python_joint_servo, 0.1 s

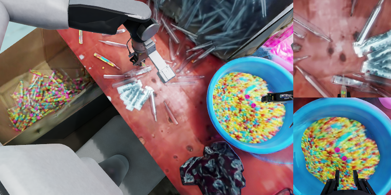R joints 102 20 -129 -50 80 58 40, 577 -182 165, 7 7 -99, 67 -74 0, 29. L joints -67 49 91 -92 3 36 -69, 408 225 31, -1 0 -100, -99 12 1, 11. Camera 212 0 763, 15 15 -98, 72 -69 1
right.servo_j([1.777, 0.344, -2.249, -0.870, 1.402, 1.020, 0.694])
right.gripper.move(0.029)
left.servo_j([-1.166, 0.857, 1.589, -1.606, 0.044, 0.626, -1.201])
left.gripper.move(0.011)

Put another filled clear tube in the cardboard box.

right.gripper.move(0.030)
left.servo_j([-1.214, 1.011, 1.572, -1.768, 0.035, 0.669, -1.250])
left.gripper.move(0.000)
